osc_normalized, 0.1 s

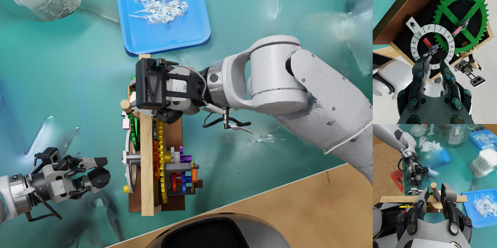R 412 39 304, 23 86 -45, 96 -27 0, 28. L 334 154 151, 4 -95 -30, 77 -16 61, 19. Camera 233 5 946, 17 -5 -98, -30 -96 0

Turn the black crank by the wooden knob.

[-0.016, -0.071, 0.044, 0.000, 0.000, 0.000, 0.52, 0.000, 0.000, 0.000, 0.000, 0.000, 0.000, 0.69]
